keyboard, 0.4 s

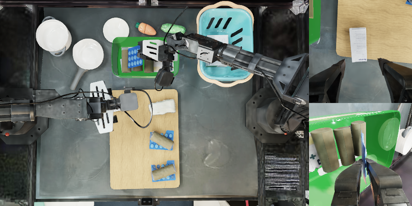R -34 776 193, -66 75 0, -75 -66 0, 3. L -125 753 15, 20 98 3, 19 -1 -98, 56. Camera 868, 2 100 4, 100 -2 0

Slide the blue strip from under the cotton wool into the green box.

R> x3 L> x1
